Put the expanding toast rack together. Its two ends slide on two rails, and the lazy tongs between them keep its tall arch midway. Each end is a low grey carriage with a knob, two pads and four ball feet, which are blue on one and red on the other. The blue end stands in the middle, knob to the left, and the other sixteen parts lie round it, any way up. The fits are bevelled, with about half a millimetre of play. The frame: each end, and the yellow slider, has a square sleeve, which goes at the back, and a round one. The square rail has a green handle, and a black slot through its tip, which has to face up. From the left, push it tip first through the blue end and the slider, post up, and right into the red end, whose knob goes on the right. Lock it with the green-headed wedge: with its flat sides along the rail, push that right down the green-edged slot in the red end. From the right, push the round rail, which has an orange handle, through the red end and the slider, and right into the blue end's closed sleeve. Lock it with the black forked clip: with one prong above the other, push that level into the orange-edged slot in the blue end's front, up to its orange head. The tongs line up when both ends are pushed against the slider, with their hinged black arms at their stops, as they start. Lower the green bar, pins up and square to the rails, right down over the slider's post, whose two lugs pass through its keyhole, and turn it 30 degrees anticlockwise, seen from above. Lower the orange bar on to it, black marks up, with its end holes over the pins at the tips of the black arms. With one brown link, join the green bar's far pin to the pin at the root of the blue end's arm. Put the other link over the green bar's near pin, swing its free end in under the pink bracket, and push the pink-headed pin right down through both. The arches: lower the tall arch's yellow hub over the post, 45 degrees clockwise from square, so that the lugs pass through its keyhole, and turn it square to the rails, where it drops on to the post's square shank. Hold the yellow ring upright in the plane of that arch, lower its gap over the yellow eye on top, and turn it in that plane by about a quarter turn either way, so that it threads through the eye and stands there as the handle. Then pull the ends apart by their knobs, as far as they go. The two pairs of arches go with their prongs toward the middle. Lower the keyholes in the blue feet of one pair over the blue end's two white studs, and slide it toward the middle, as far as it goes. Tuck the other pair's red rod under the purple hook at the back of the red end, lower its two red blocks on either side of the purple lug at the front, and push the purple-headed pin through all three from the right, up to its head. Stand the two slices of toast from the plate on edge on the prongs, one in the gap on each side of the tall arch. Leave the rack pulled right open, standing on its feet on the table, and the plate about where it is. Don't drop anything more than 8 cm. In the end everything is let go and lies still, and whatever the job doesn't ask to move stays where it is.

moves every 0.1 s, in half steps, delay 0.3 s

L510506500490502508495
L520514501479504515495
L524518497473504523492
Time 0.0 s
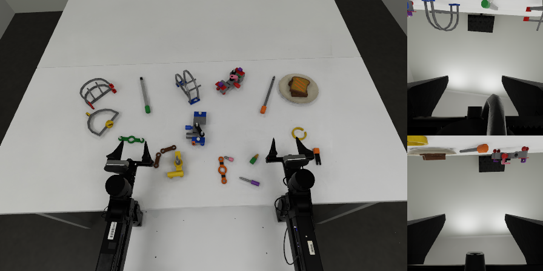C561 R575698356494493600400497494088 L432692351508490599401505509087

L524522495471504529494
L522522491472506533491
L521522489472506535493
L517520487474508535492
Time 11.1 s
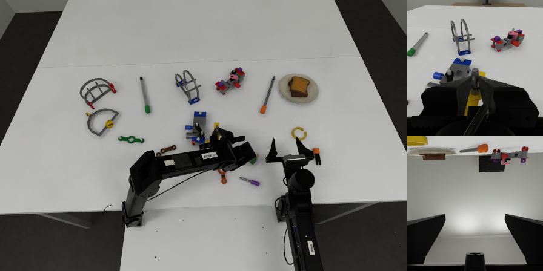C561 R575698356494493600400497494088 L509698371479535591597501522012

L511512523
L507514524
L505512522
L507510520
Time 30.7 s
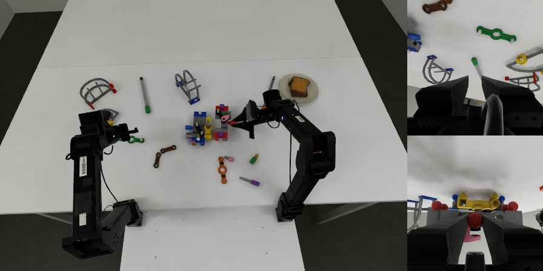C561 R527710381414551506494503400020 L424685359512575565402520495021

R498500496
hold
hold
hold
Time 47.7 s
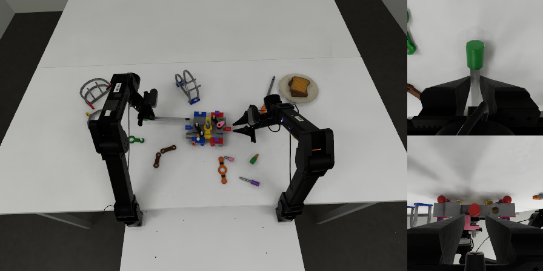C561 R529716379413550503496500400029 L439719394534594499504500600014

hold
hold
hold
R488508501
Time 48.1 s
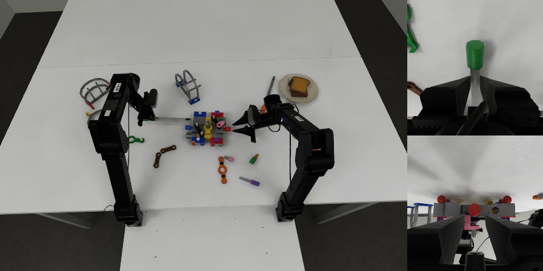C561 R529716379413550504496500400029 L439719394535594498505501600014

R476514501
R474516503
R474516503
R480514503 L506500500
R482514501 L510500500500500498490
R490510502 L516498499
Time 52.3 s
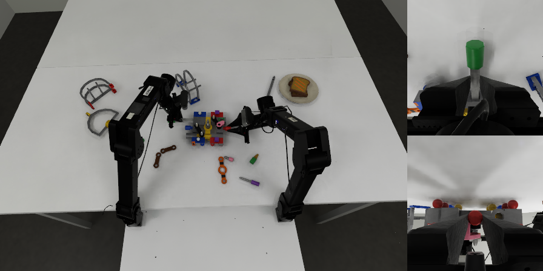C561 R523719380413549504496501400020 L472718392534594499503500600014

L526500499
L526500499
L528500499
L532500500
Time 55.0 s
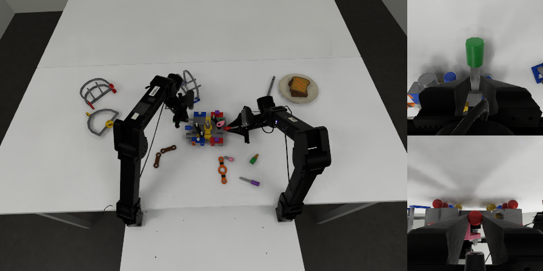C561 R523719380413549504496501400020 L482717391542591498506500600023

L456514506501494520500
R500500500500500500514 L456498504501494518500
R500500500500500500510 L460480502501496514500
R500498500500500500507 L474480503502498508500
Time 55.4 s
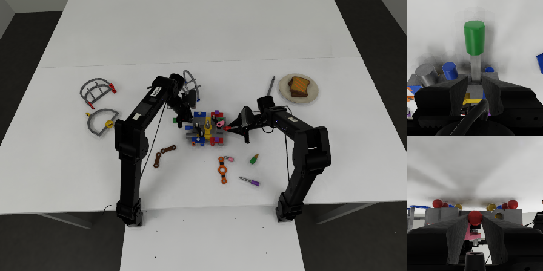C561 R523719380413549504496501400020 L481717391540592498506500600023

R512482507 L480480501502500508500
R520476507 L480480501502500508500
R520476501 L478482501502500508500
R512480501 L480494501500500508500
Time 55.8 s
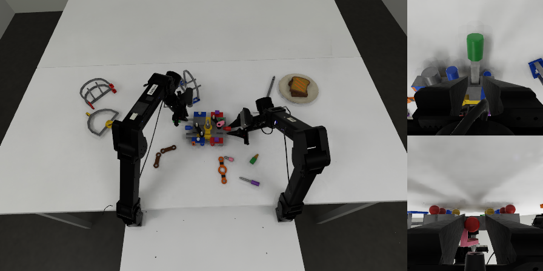C561 R523720379414552503496499400029 L477713391538593499503500600023

R508482500 L484502501500500508500
R510482500 L486506501500500508500
R512480501 L488506501502498508500
R512480501 L488506501502498506500
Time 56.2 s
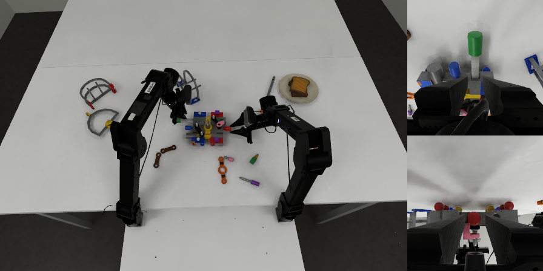C561 R526719379414552503496499400029 L476710391538593498504500600023

R514480501 L488504503502498506500
R508482500 L490500504
R502486500 L494498502
R500488502
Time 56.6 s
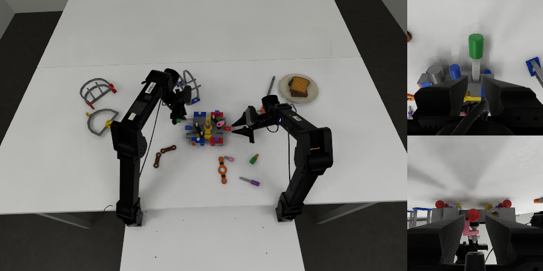C561 R528717379414552503496499400029 L475711391536593498503501600023

R500488502
R500488502
R500488502
R500490502
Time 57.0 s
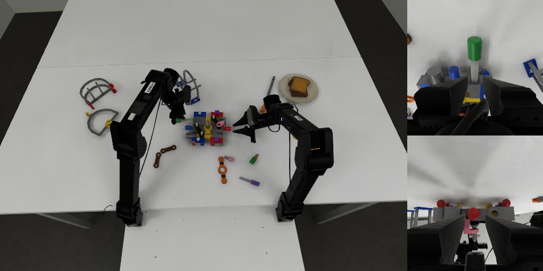C561 R529717379414552503496499400029 L474711392535594499503500600023

R500494500
hold
hold
hold
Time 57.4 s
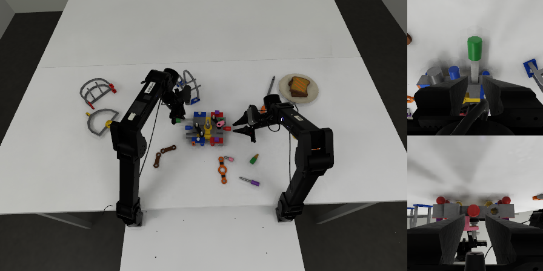C561 R529716379413550503496500400029 L474711392535594499503500600023

hold
R488480491498496490500 L508490506504504492500
R479460481497492478500 L513480513509508482500
R479450469495490470500 L521468519515512473500
R484454459494492468500 L527460523518516469500
R492462450496492466500 L527456523520516469500
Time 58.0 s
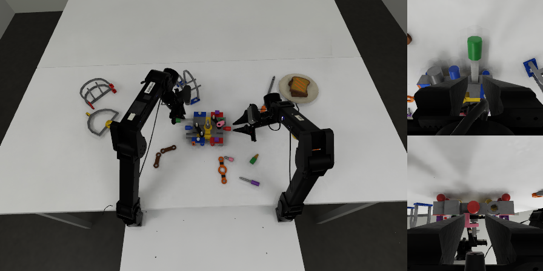C561 R527711379416554501498500400029 L475710392538592500505498600023

R497464444500490464500 L525456521520516469500
R503472438502490462500 L523454519522516469500
R505480436506488460500 L521452519522516469500
R511496438512488461500 L519448517523518471495
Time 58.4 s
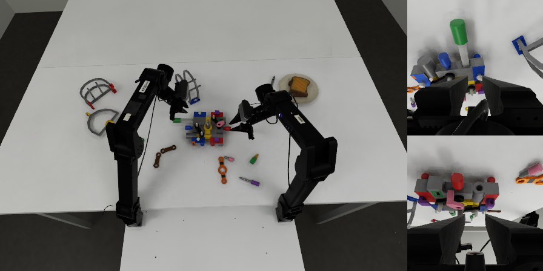C561 R524700368430572495508500400029 L479702397557582507512484598023

R515508441516490461500 L517448517523518471495
R520516449520490463500 L513448513523516473500
R522518455524490465500 L512452511521514477500
R528518461528490467500 L510470506513510485500
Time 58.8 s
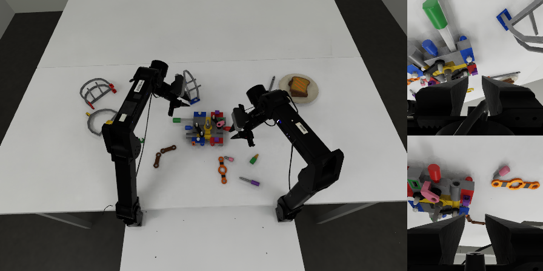C561 R525698356450586496518506402029 L482693399571570511517469593019

R530516465530490469500 L506486504506504492500
R531512473531492471500 L504496502
R531510477531492473500 L502498502
R533508482533492474500 L502496502
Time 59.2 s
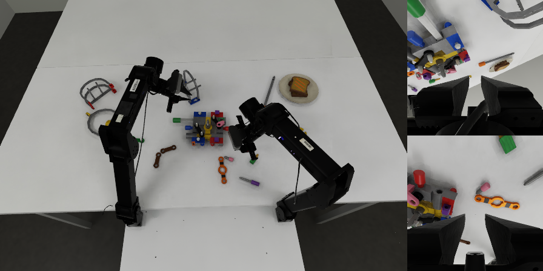C561 R528701348466594506528516405029 L483689400576563512519461590019

R535506484535494476500 L502496502
R537502488537494476500 L502496502
R536500494537494478500
R532506498533494474500
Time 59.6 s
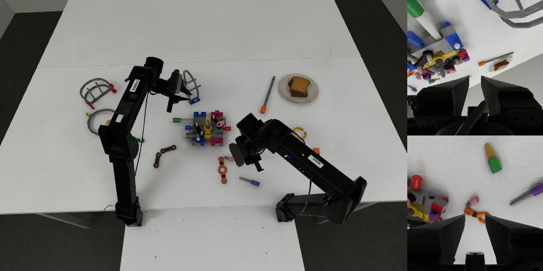C561 R534702341480595522539529413029 L483689400577563512518460590019

R530512501529494471500
R524524505522494467500
R520528509516494463500
R514532509510494460500
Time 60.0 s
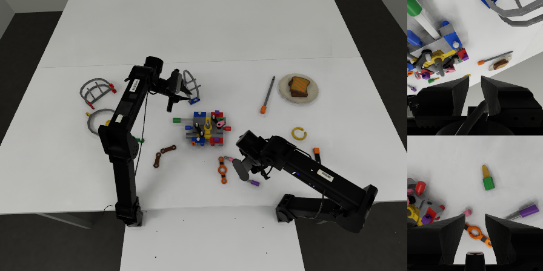C561 R540704338494592539551537422029 L483688401577563512518460590019

R512534509506494460500
R510528508506494460500
R510524506506494464500
R508514506505496476500
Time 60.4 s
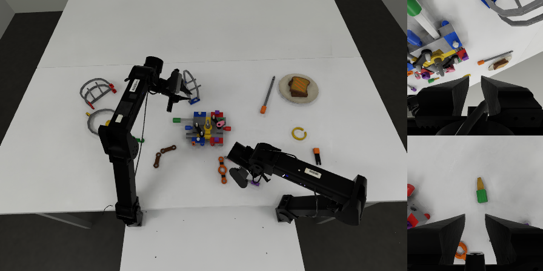C561 R542711339514589544564526428029 L483688401577562512518460590019

R510510506505496478500
R508510504507494476500
R508512504507492474500
R508506504505494480500
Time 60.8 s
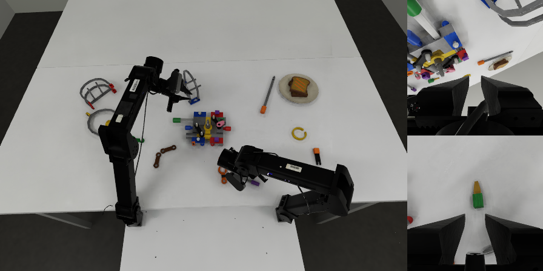C561 R542716340529584546572513431029 L483688401577563512518460590019

R508506506505494480500
R506508506507492476500
R506506506507492478500
R506500504505496488500
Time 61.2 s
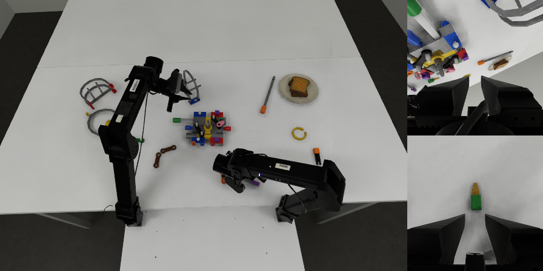C561 R543718340536580547575505434029 L483688401577563512518460590019

R506494504504498494500
R504494504504500496500
R504494504504500496500
R504496504
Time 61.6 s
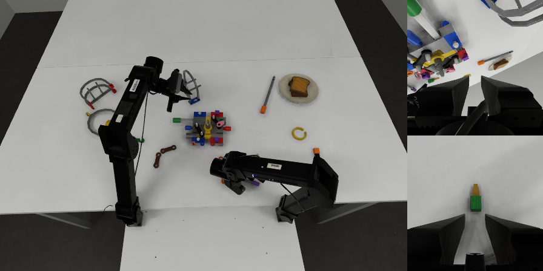C561 R543719340540577549577500437029 L483688401577563512518460590019

R502496502
hold
hold
hold
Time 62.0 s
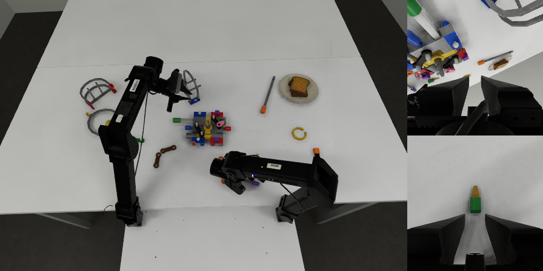C561 R544719340541576551577500437029 L483688401577563512518460590019

hold
R506510508
R513520515
R513522517
R509518516
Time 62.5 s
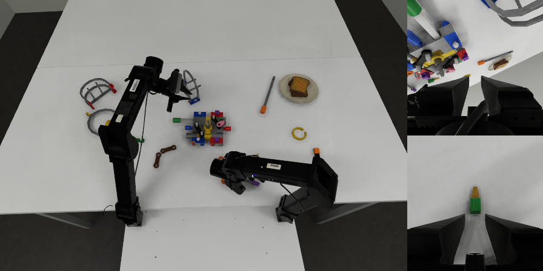C561 R544719341542575551577500437029 L483688401577563512518460590019

R505516514
R505516512
R502510508
R500504504
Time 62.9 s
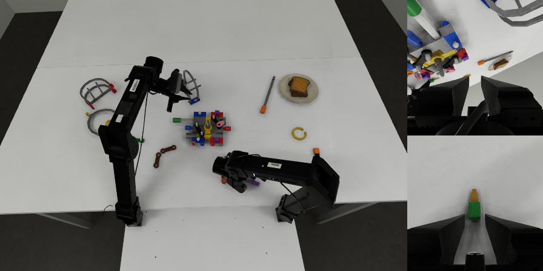C561 R546723343542575551577500436029 L483688401577563512518460590019

R500500502500498500471
R500500502500498500471
R500500502500500500484
R500500502500500500484
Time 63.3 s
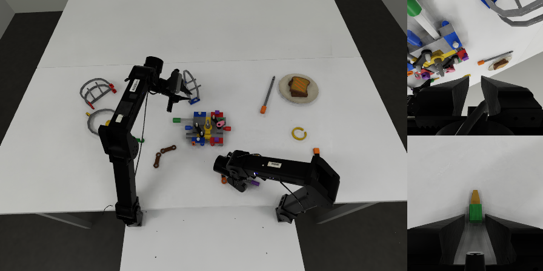C561 R547724344541575551577500437017 L483688401577563512518460590019

R500500500500500500484
R500480500
R500460500
R502448500
R504450498
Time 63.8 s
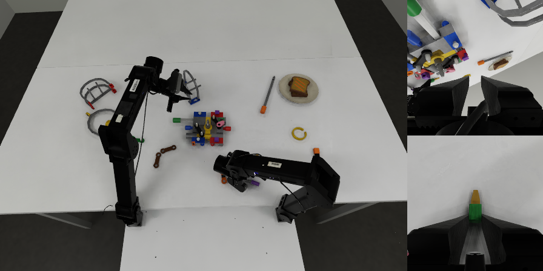C561 R546722344541575551577501437017 L483688401577563512518460590019

R504470498
R504488498
R502498498
hold
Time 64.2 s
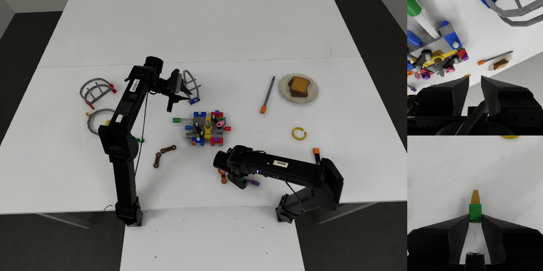C561 R546714345541575551577501437017 L483688401577563512518460590019

hold
R492494506506508508490
R483492511509514518490
R475490517513520527490
R469490519514524533490
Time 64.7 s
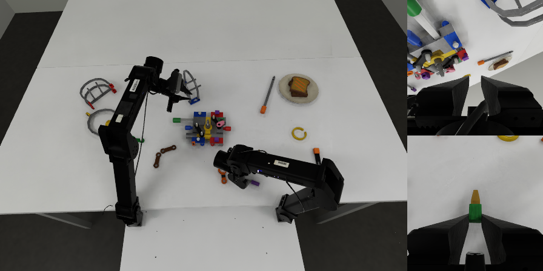C561 R546714345540576552576503435017 L483688401577563512518460590019

R467490518514526535490
R467490518514526535490
R467488520512528537490
R467488520512528537490
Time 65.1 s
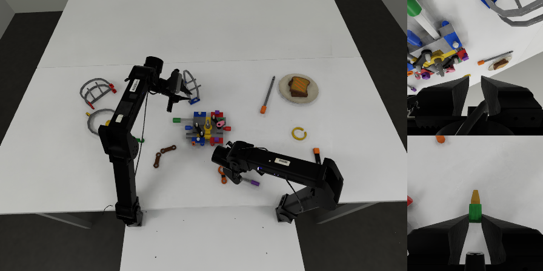C561 R541711349534577554564523427017 L483688401577563512518460590019

R465486520512526537490
R465484522512526537490
R465482524512526537490
R467482524512528537490
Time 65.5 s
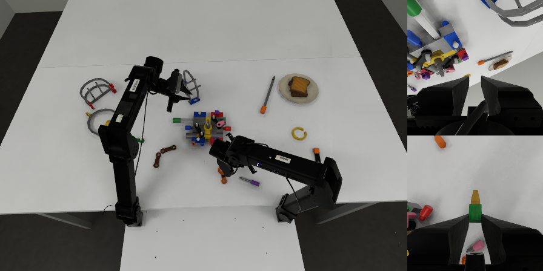C561 R536708352526579555546540420017 L483688401577563512518460590019

R467482522512526539490
R467480524512526539490
R465476526512526539490
R465476526512526541490
